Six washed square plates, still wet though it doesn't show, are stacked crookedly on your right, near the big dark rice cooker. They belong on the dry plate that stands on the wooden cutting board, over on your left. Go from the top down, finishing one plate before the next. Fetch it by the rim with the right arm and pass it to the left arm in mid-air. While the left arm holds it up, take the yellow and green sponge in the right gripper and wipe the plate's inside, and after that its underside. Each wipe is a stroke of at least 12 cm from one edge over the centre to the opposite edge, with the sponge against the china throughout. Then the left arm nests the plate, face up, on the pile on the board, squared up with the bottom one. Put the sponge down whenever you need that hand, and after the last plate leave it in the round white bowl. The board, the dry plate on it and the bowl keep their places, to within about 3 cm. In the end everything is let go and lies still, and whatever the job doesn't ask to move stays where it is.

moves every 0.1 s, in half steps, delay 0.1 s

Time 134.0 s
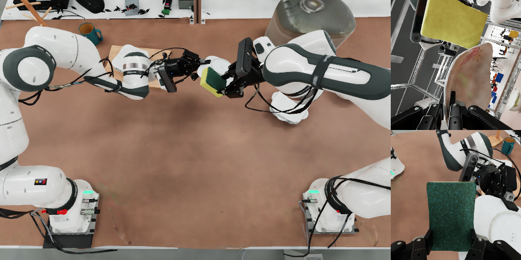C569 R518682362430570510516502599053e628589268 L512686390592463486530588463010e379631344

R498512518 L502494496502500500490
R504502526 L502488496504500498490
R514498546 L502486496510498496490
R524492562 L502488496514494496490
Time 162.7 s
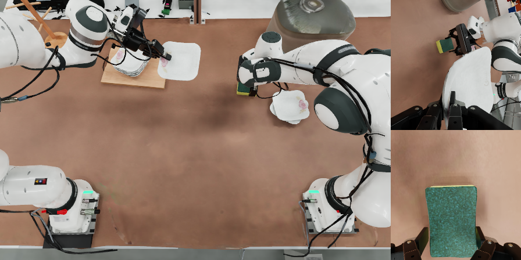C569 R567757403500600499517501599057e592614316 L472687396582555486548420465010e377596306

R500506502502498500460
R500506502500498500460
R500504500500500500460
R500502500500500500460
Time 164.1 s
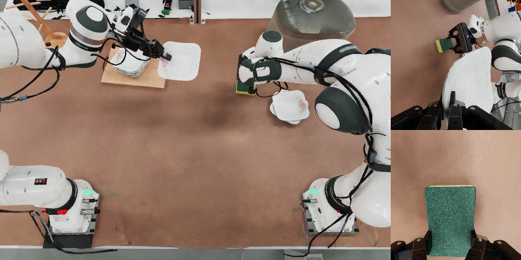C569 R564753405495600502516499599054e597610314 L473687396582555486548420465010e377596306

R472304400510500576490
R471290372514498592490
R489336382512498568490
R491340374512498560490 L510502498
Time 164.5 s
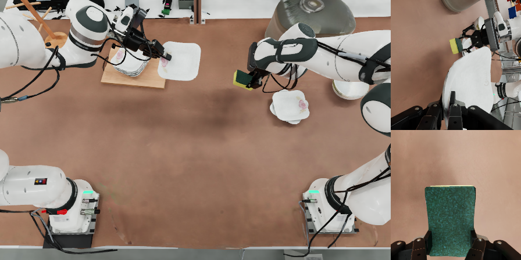C569 R558728397456589507517500599054e612598303 L473687396582555486548420465010e377596306

R477338366510498558490 L524502496
R459324354506496550490 L560502490
R457310346504496540490 L594502486
R455300342502496526490 L638502481
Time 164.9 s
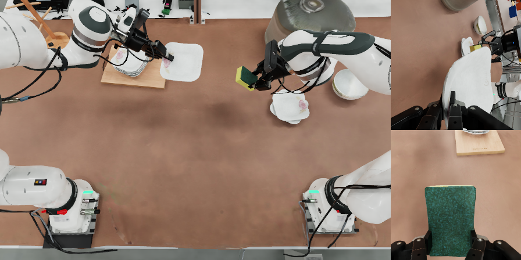C569 R552706383436576511516499599054e629591284 L478687394582556486549420464010e379597307

R455300340500498518490 L670502477
R451326354498498508490 L668500481
R449354374 L654502487
R450402408 L608502498
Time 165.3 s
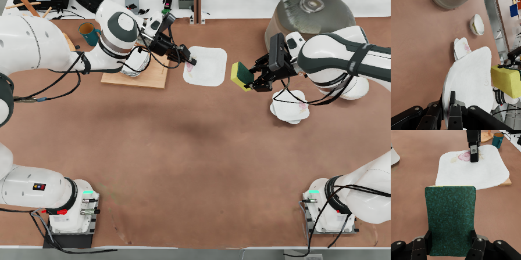C569 R540677365429569512516499599054e642590264 L503687389582556486549420464010e384600310

R452442436496500494490 L572504506
R464478464496500494490 L534504512
R472492486496502494490 L514502512
R486498498496502494490 L504500510
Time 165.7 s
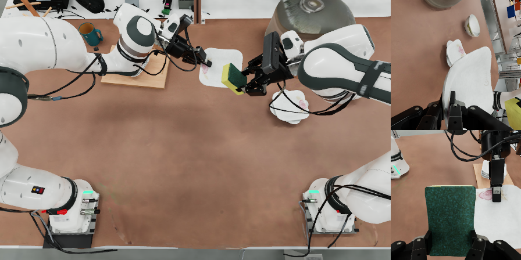C569 R532669357428569511515499599054e645591258 L512687389582555486548419465010e388603314

R492500502496502494490 L500498506
R496500502498502494490
R500500500498502494490
R500500498498502494490
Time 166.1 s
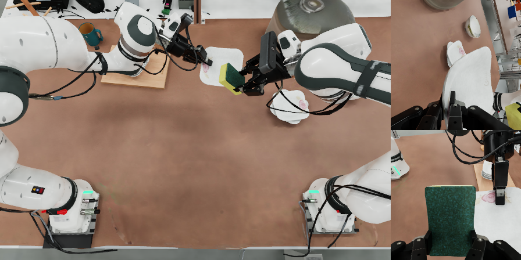C569 R531670358428569511515499599054e644591258 L512687389582556487548420464010e388603315

R502500498498502494490
L498502502
hold
R500500496
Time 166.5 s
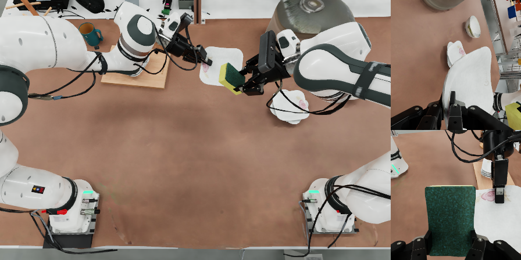C569 R531669358430571512516499599054e644591258 L512687390582556487548420465010e388603315

R500500496
R500500496
R498498496
R498498496
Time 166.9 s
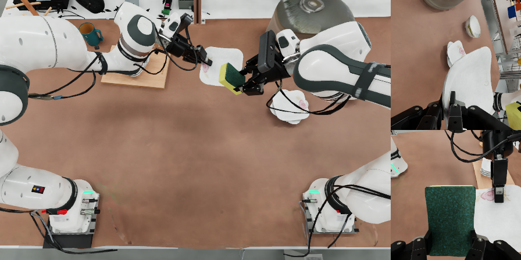C569 R531670358431571512516500599054e644591259 L512687390582556486548420465010e388603315

R486504502
R476510510
R454520526
R434530540
R428540546
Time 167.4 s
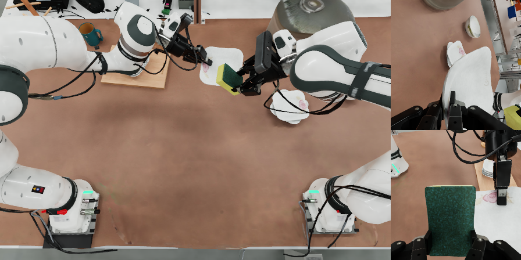C569 R528671359431572511515499599054e641590262 L512687390582555486548420465010e388603315

R426550546
R442548538
R458540530
R476534522502500506490
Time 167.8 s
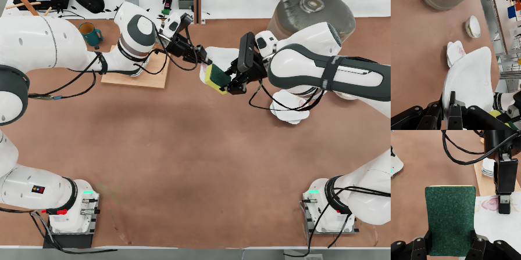C569 R519678363432573510516501599054e633589271 L512687390582555486548420465010e388604315

R486530514502500508490
R494520510504500506490
R498516506 L500496498
R502514514 L502492498
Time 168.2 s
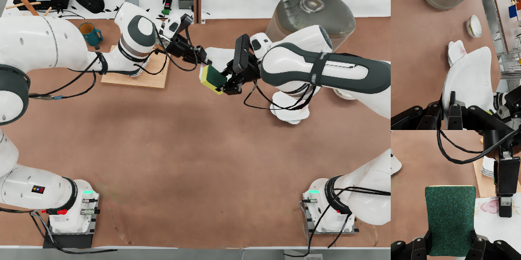C569 R517680364431572510516501599054e631589274 L512688390582556486549420464010e388604316

R504514520 L502492498
R510514536 L502492498
R516514552 L502492498498498498490
R524514570 L500494496490492500490
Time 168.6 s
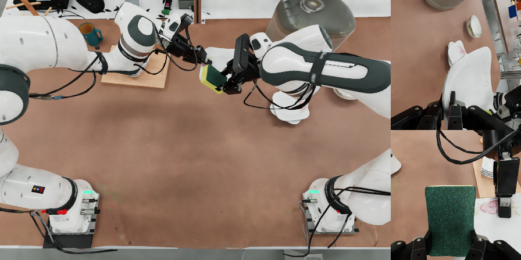C569 R518680366431572511516500599054e630589275 L512688390582556487549420464010e388604316

R530516580 L500496496482488502490
R534524596 L500496496470480504490
R538534608 L500496494464476504490
R537538618 L502494492458474504490
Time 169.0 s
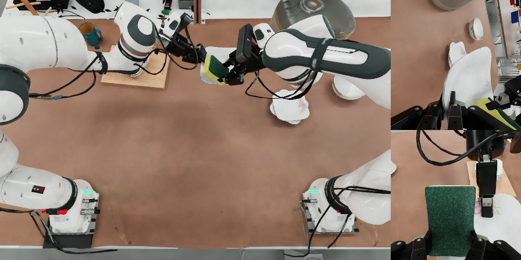C569 R520678376430570511517501599054e628589280 L511688391582556488553418477010e388604316

R535542624 L506494488456472504490
R521532618 L504494490456472506490
R507514616 L500494494458472506490
R504514606 L500494494464476504490
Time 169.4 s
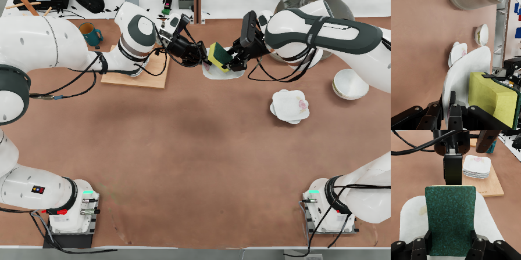C569 R524681392430571512518501598054e623591288 L512688390582556487557418504011e388604316

R502516596 L500494494472482502490
R504516584 L498496494482488500490
R508516578 L502496490490494500490
R512514568 L504496486494498498490
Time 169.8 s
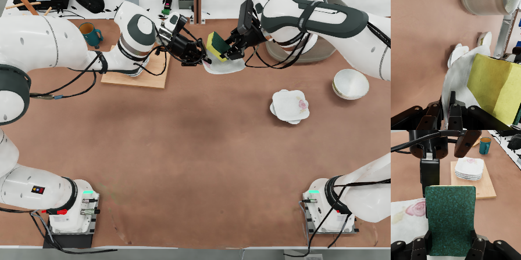C569 R522681402430571511518502598054e618593295 L511688391582556488558420517011e388604316

R514514562 L504494486
R516496556 L502494488
R518476550 L500494490
R522470534 L498496494
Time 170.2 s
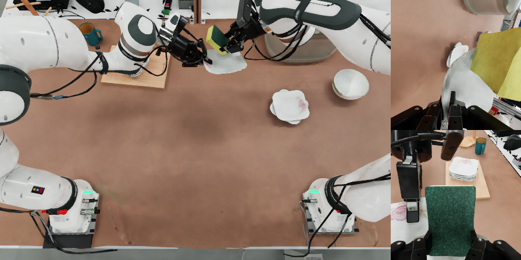C569 R523681410431571512517500599054e616595300 L512687390582555487557420520011e388604315

R526466516 L494498498
R540452492 L492504500494498500490
R554436474 L492506500486494498490
R576404452 L494508500460480496490
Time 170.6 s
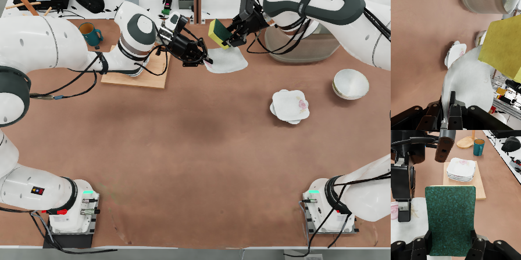C569 R526676413431572512516499599054e618595299 L512686390583554486556420522011e388603315

R594380432 L496510498436470494490
R596380414 L496512498408458490490
R590392400 L496516500390452488490
R558432386 L496520504376452487490
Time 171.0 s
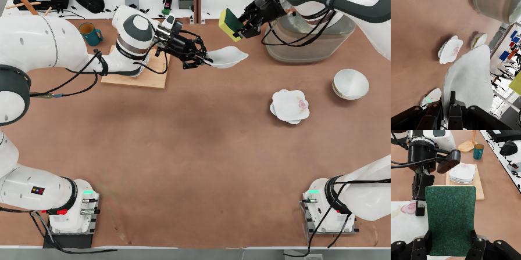C569 R536658406431571512516499599054e625591290 L513684389589542484543433561011e388604316

R527468380 L496522506368454485490
R489512374 L498520506362460485490
R459540370 L500518504358466485490
R441554372 L502516502356476485490
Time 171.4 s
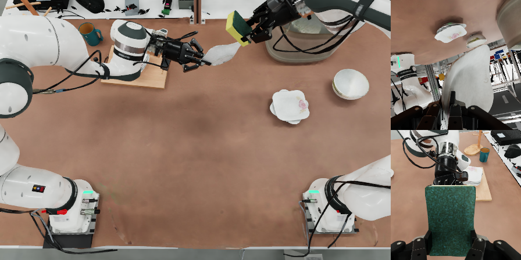C569 R535655391431571510515501599054e631589278 L512684389596523483521488597011e386607321

R435556372 L502512502356482485490
R437550378 L502512502354490485490
R443544384500504506490 L502510502354496483490
R454542404500504508490 L502508502354504483490
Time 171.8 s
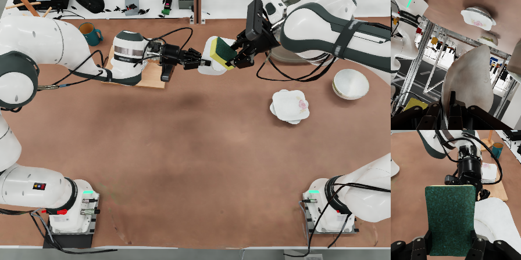C569 R521664374432573510514500599054e632589273 L512684389598503481514556582011e384612328

R466542422500504508490 L504508502354510481490
R482536450500504508490 L504504504354518481490
R494532470500504506490 L506502508354524481490
R502522486502504506490 L506500510370526481490
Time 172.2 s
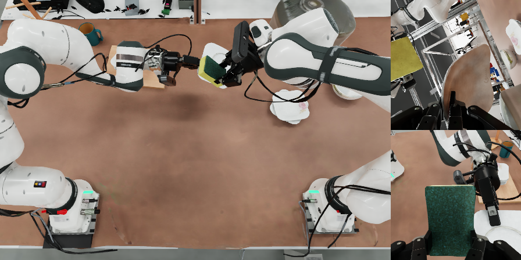C569 R515671364432573510515501599054e632589272 L511685388597482481522595522011e382620335

R506518496502502506490 L506500512384526481490
R506512498502502506490 L504498510412520484490
R506510498502500506490 L504496510434514486490
R506508500504500506490 L502494508458510490490
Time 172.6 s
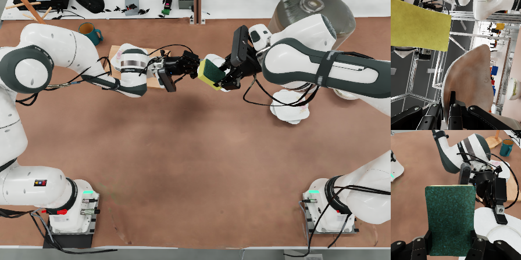C569 R515672364432572510516501599054e632589271 L512686389593468484527592474011e380627341

R504506500504500506490 L502494504474506492490
R506506500 L502492504484504494490
R506508498 L502494502488504494490
R506506498 L502494502488502494490
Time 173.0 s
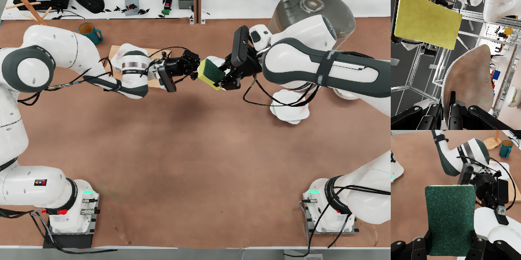C569 R515672364431571511516501599054e632589271 L512685389593466485528590467011e380629343

R504504498 L500496502490502494490
L500500502492502496490
R500496498 L500504502494502498490
R500494498 L500506500
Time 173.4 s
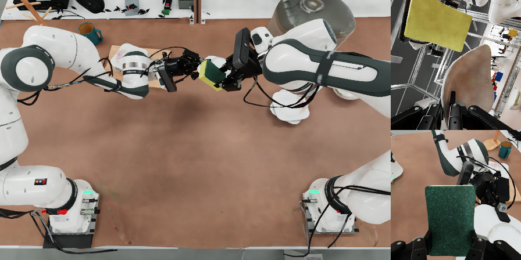C569 R516674364430571511516500599054e632589271 L512684390592462486531588463010e379631343

R500494498 L502504496
R502496498 L502504494
R502496498 L502502492
R502496498 L502504492
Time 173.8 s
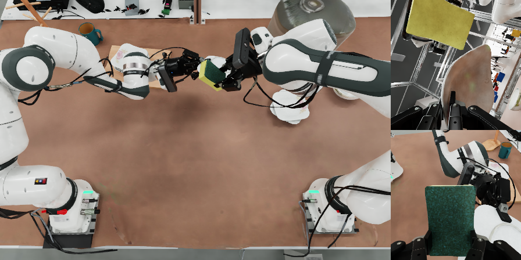C569 R516674364430571511516500599054e632589271 L512684390591461487531587462010e378632344

R502496498 L500504494
R502496498 L500504496
R502496498
R502496498
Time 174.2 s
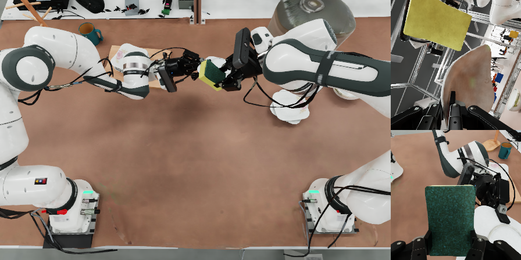C569 R516673364430570511516500599054e632589271 L512685390592462485530588462010e378632344

hold
hold
hold
R502504498
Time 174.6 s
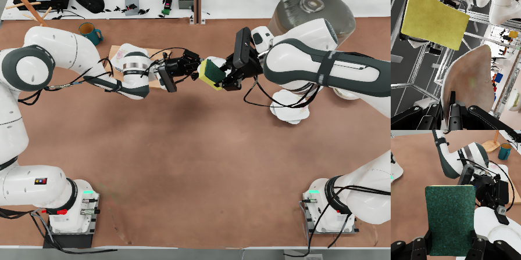C569 R516673364430570511516500599054e632589271 L512685390592463485530588462010e378632344

hold
hold
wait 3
R500518500
R502536502
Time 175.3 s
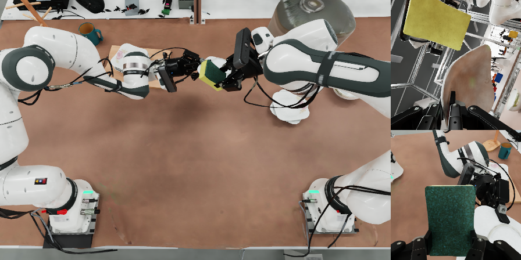C569 R516673364430570511516500599054e632589271 L512685390592463485530588462010e378632344

R500554504
R494564506
R490554510
R486540514
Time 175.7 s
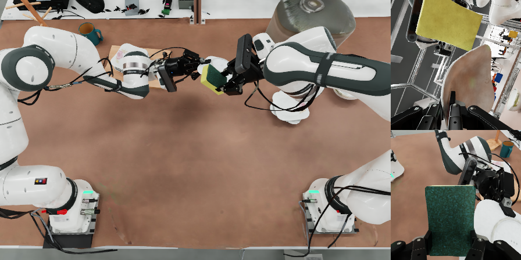C569 R517679362429570511515501599054e632589272 L512685390592463485530588463010e378632344

R490528526 L500502498502498500490
R496522538 L500500498506498498490
R508514556 L500498496512496496490
R518508576 L500498496518492496490
